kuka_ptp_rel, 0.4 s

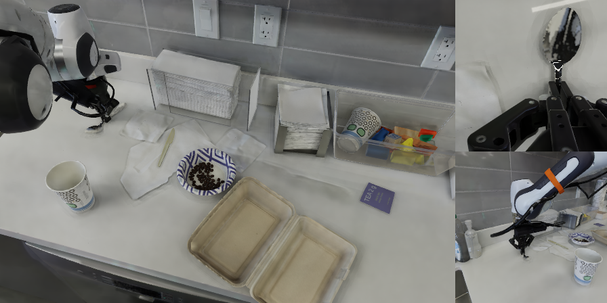R joints 11 36 9 -95 -9 131 35, 648 218 13, 0 -1 -100, 20 98 -1, 8. Camera 26 -351 735, 63 19 -76, 28 -96 0

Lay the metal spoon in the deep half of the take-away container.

PTP_REL {A1 -0.08, A2 -0.53, A3 0.01, A4 -0.13, A5 0.13, A6 -0.28, A7 -0.14}
GRIP(0.0)
